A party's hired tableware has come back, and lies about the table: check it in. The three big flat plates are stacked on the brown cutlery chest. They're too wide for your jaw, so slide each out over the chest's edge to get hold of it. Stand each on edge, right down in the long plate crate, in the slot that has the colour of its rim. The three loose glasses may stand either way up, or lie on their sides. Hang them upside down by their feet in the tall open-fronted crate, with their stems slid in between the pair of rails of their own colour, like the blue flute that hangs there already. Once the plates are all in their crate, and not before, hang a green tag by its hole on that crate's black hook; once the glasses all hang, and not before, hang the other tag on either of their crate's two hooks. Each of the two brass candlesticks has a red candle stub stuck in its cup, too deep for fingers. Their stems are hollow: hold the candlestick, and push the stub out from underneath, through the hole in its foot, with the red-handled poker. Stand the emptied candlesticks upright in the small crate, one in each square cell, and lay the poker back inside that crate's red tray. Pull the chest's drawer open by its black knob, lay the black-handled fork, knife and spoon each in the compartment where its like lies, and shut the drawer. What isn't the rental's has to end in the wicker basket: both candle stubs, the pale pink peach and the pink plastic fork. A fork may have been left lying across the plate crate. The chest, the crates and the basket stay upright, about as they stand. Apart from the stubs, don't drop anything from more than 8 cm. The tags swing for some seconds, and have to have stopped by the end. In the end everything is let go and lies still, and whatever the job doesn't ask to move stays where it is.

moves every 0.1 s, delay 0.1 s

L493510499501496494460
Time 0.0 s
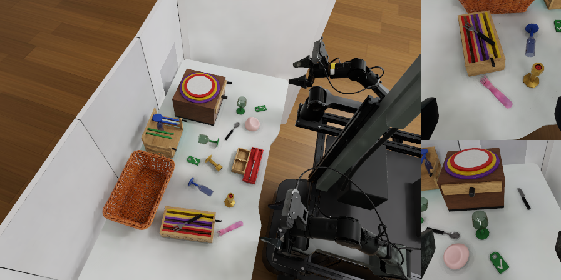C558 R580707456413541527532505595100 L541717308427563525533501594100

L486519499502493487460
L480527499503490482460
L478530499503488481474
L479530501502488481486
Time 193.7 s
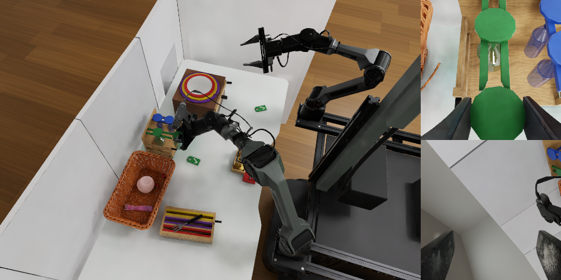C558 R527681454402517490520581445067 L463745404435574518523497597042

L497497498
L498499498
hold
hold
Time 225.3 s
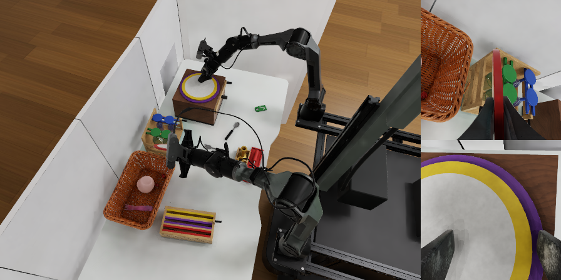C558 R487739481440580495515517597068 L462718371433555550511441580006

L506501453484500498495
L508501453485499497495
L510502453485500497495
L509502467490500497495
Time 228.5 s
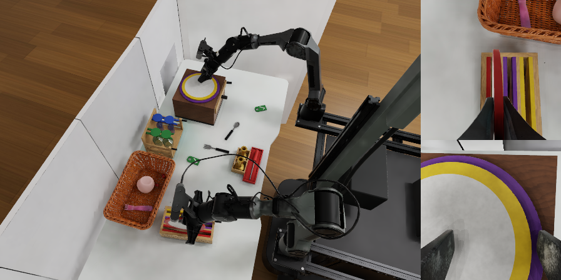C558 R487739481440580496515517597068 L475730313447585507513500599006

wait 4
R499500495 L501501500
R498499490 L502502500
R497499486 L501504500
R497500483 L500506500
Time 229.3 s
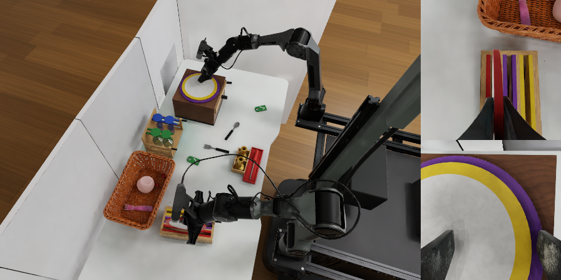C558 R487739481440580496517517597068 L475731313448585507513500599006

R496500479 L499508500
R496500477 L498509500
R496499476 L497511500
R496500476 L496513500
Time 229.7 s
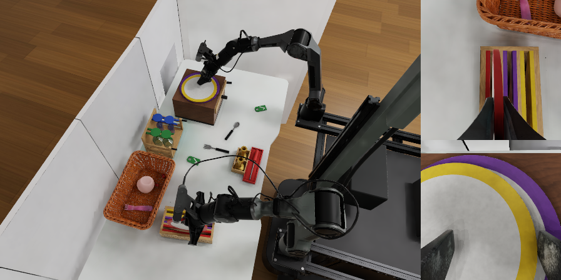C558 R486739477440580496517517597068 L476733313448585507513500599006

R495499476 L496517500
R495500476 L496520500
R496499477 L497522501
R496500479 L498521501
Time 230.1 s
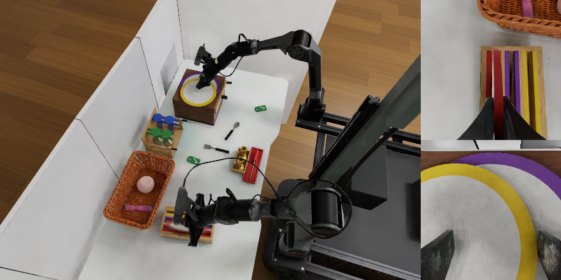C558 R485739471440580496517517597068 L476737312447585507513500599006

R497499482 L497517501
R497499486 L497512501
R498499490 L497511501
R499499492 L497511501
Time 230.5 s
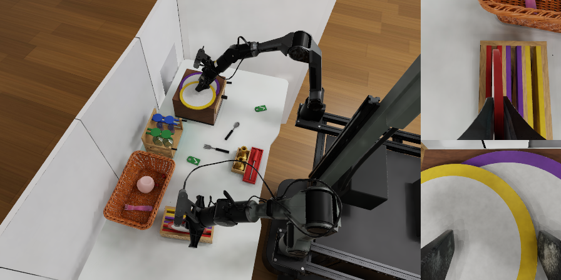C558 R484739468440580497517517597068 L476741312447585507512499599006

R499499493 L498513501
R499499493 L498514501
R499499493 L498512501
R499499494 L498508501
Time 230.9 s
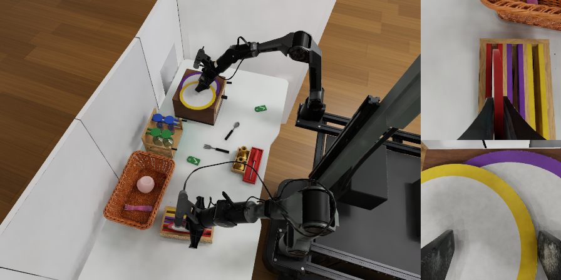C558 R484739467440580496517517597068 L476743312447585507512499599006

R499499496 L498505501
L498505501
L498505501
L498505501
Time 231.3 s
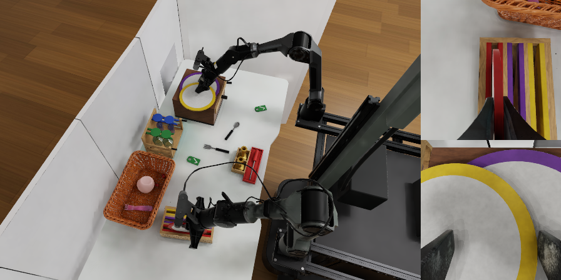C558 R484739466440580496516517597068 L476744312447585507512499599006

L499503501
L499502501
hold
hold
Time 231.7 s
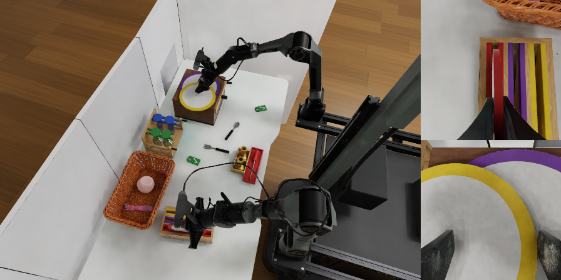C558 R484739466440580496516517597068 L475745312447585507512499599006

hold
hold
R502493509 L500500500500500500514
R504486518 L500499500500500500512
R505483529 L500499500500500500509
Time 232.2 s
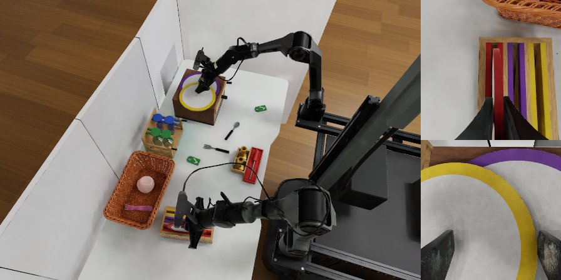C558 R484739466441581495516517597068 L475745312447585507512499599012

R505481540500500502500
R503483546500500503500 L504493499
R503489548500500503500 L508485499
R501494537 L509485499
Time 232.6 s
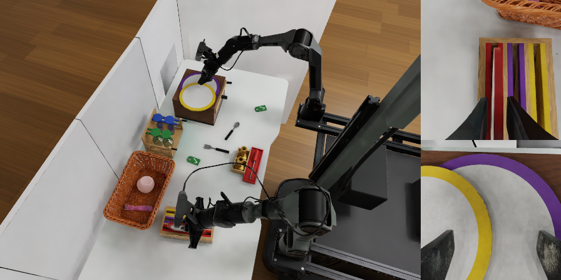C558 R487735477442581495515517597068 L476744312447585507512500599016

R500499522 L510480499
R498499510 L511477498
R497498505 L511475502
R496498504 L510474507502501501500
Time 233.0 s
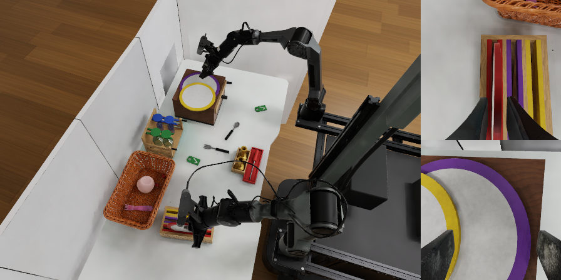C558 R488735483442581494515517597068 L479739312448585506512500599016

R496498504 L504477520505500502500
R496498504 L498480530508500503500
R496498504 L494487540511499503500
R497498504 L491491542512498503500
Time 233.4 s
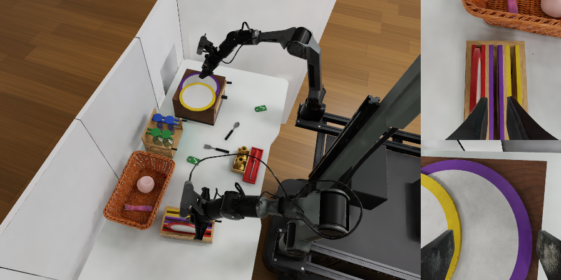C558 R488735483442581494514518597068 L480733319446583511513495599016

R499499504 L489495543513498503500
R500499503 L488499543513499503500
R500499503 L488501544513499503500
L488502545513499502500
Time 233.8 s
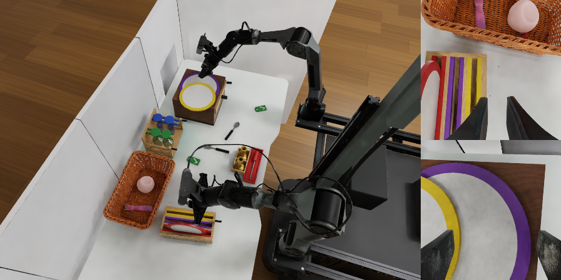C558 R487734484441581494514518597068 L477733333444580521513483598016

L491501532510499502500
L492500532510499502500
L492501536511499502500
L491502544513500502500
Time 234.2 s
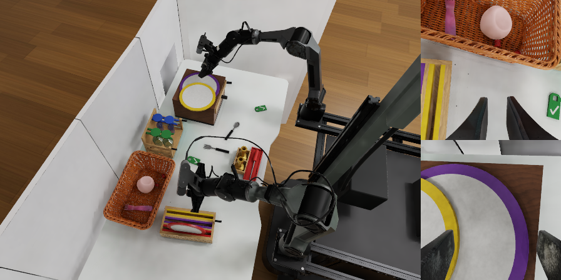C558 R487734484441580494515518597068 L475734345442576530512471595016

L492500533510500502500
L493500533511500501500
L494500537512500501500
L494501544515500501500
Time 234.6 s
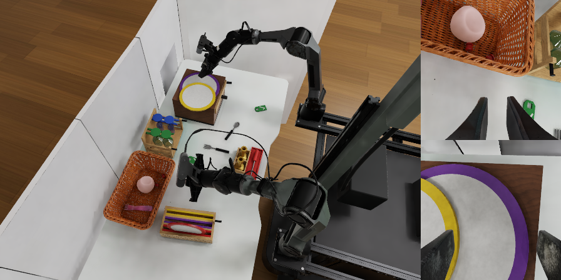C558 R487734484441580494515518597068 L473736356441571539513461591016

L495500532512499500500
L496499533513500500500
L497499536515500499500
L498500543516502499500
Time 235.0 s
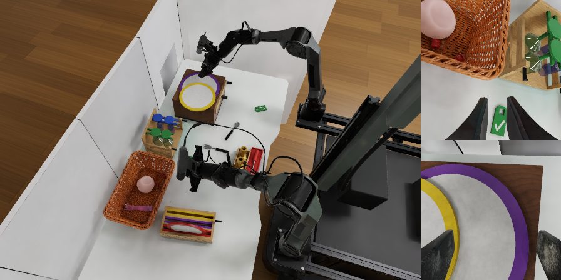C558 R487734484441580494515518597068 L472737368441566547511449585016

L499500546517503499500
L500499547518503499500
L500498542517502499500
L502498542518503498500
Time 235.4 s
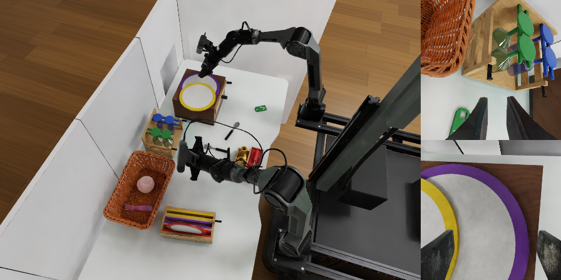C558 R487734484441580494515518597068 L473739382444557560512434574016

L503498543518504497500
L502497537516503497500
L504496538517504497500
L506496540518505496500
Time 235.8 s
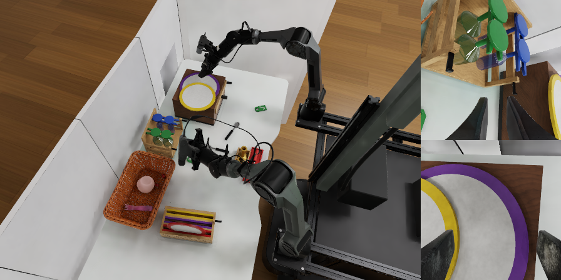C558 R487734484441580494515518597068 L474740395447547571511421560016

L505496532515505497500
L507496534516506496500
L508495537518507496500
L506494529514505497500
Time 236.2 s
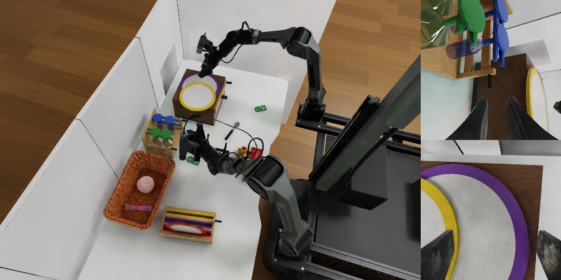C558 R487734484441580494515518597068 L476740406453536581509411545016

L509494531515506496500
L510494532517506496500
L507494526514505497500
L508496525513506497500
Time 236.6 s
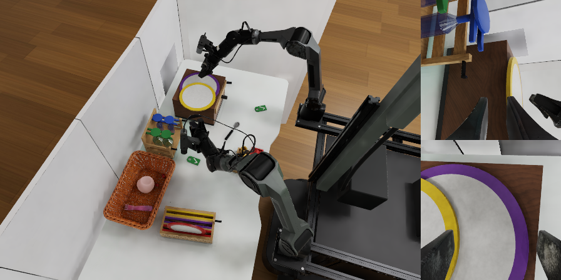C558 R487734484441580494515518597068 L479740416460524589506404528016

L507495523513506497500
L506495523513506497500
L505496518510505498500
L504497515508504499500
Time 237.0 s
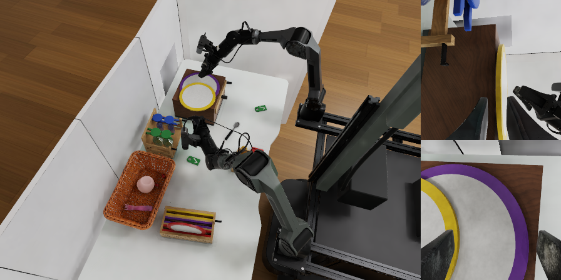C558 R487734484441580494515518597068 L481740424466513593502401515016

L503497512508503499500
L502497511507503499500
L502498510507503499500
L501498510506503499500
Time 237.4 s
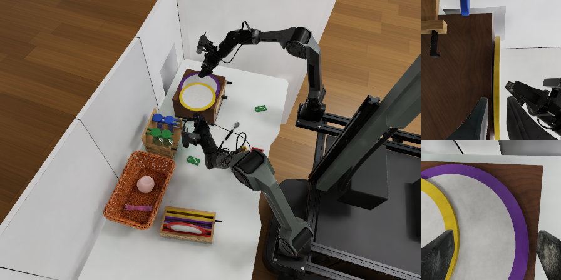C558 R487734484441580494515518597068 L483741428470507595500400507016

L502498510506503500500
L502498510506503500500
L501497507505502500500
L500496504503501501500
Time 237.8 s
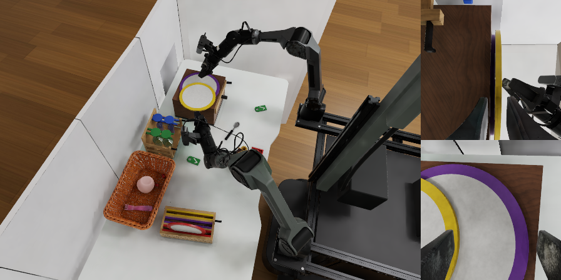C558 R487734484441580494515518597068 L483742430473502596498400501016

L499495502
L499495501
L499496501
L499496501
L499496501
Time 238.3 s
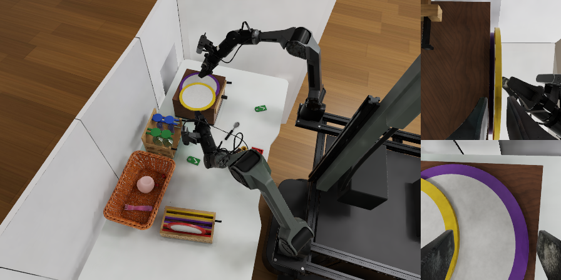C558 R487734484441580494515518597068 L484742431473500596498400500016

L499498501
hold
hold
hold
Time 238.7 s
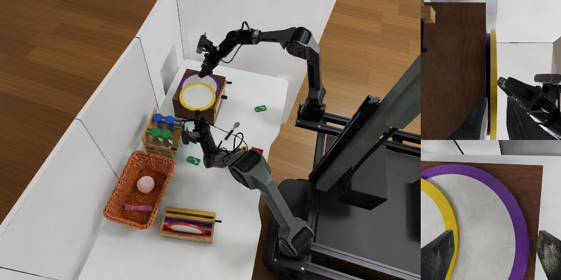C558 R487734484441580494515518597068 L483741431473500596499400499016

hold
L499500504500500499530
L497500508500500499530
L496501511500500499517
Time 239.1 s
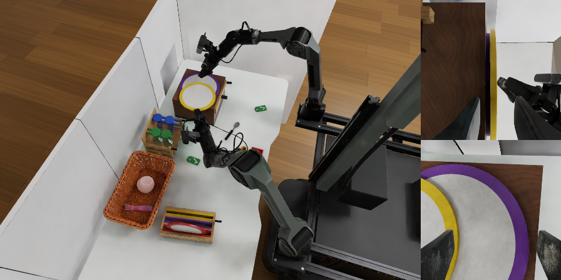C558 R487734484441580494515518597068 L483740432473499596500400499037

L496503512
L496504511
L496504511
L496503510
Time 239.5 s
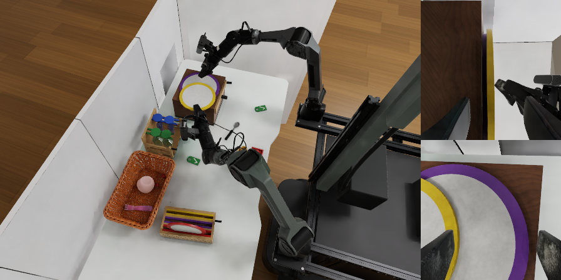C558 R487734484441580494515518597068 L482740436474498596501400498046

L496503510
L497503508
L497503508
L497503508
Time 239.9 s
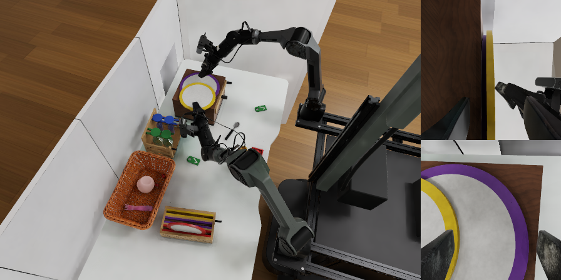C558 R487734484441580494515518597068 L481740439474498596501400498046

L497503507
L498504504
L498504502
L499504501
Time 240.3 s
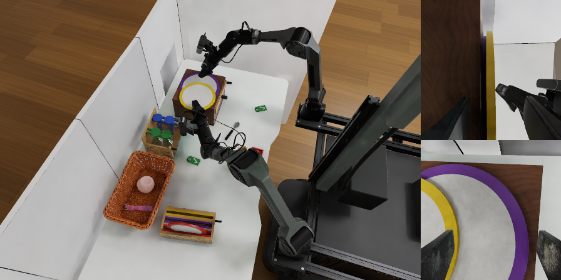C558 R487734484441580494515518597068 L481740441474498596500400498046

L499503500
L499503500
L499503500
L499502500
hold
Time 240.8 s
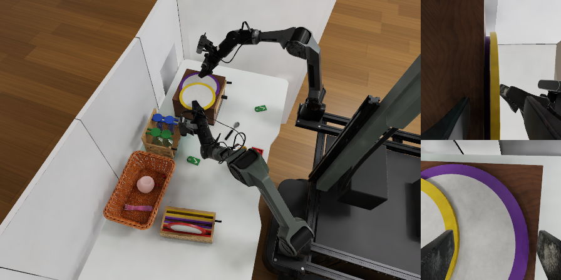C558 R487734484441580494515518597068 L480741441473499596499400499046

hold
hold
hold
L500499500500500500460
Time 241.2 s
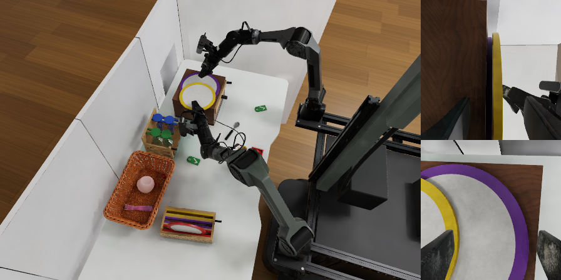C558 R487734484441580494515518597068 L480741441473500596499400499046

L500500500500500500460
L500499500500500500468
L500499500500500500488
L500499500500500501495
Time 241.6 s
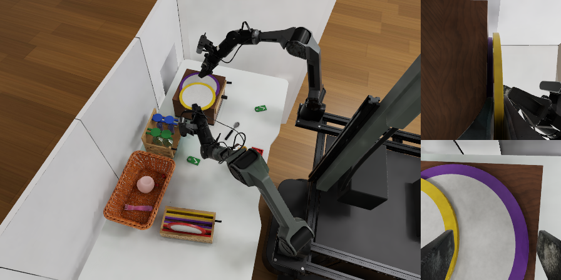C558 R487734484441580494515518597068 L480741441473500596499400500006

L500499500500500501495
L500499500500500500495
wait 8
L501491490
L502483481
L504478470500499501495
L504474463500498503495
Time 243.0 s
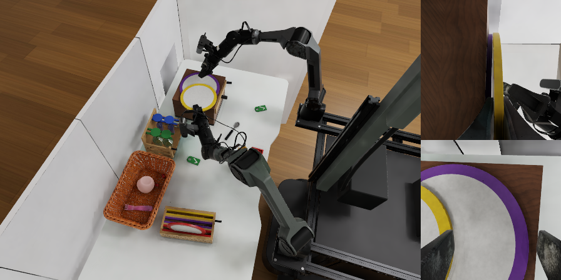C558 R487734484441580494515518597068 L482740439474503596498400502006

L497468460497496506495
L492461461494494509495
L492467474496495508495
L489468475492494509495
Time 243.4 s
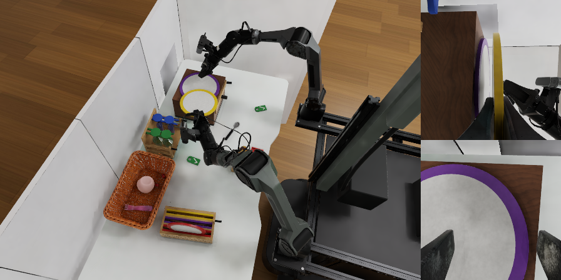C558 R487734484441580494515518597068 L482733427470508595501400509006

L487471472488492510495
L489478477490494508495
R500505500 L487478473489493509495
R499509500 L486479468487492510495
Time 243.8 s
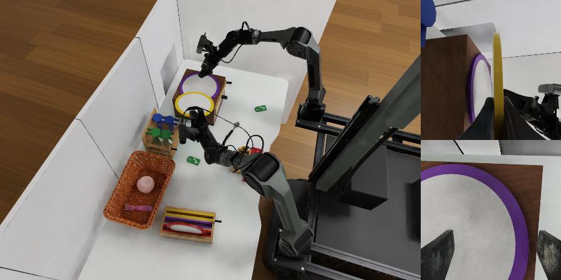C558 R487734484441580494515518597068 L479726420463517591507403521006

R499512500 L486480461482491512495
R500515499 L485480458481491512495
R500518499 L487482456481491512495
R500518498 L488484454481492511495
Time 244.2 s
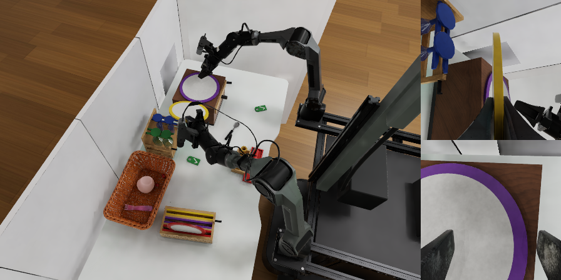C558 R487736485440580495515517597068 L475721409453530583515410541006

R500514498 L492488467487495508495
R500509498 L494488467487495507495
R500506498 L495488463486495507495
R500505498 L496489468487496507495
